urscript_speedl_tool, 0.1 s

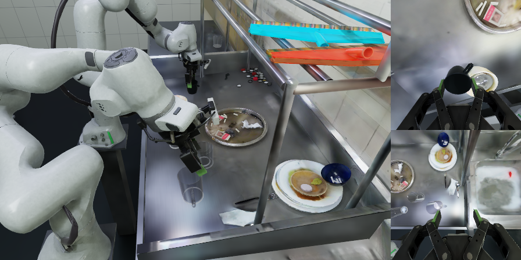R 18 493 505, 48 88 8, 15 0 -99, 87. L -16 708 1368, 8 100 2, -26 4 -97, 72. Camera 850, 0 61 79, 100 -1 0

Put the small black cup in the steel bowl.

speedl(in_tool([0.000, 0.000, 0.000, 0.00, 0.00, 0.00]), a=5) # right
rq_move(1) # right
speedl(in_tool([-0.091, 0.098, -0.056, 0.01, -0.02, -0.10]), a=5) # left
rq_move(161) # left
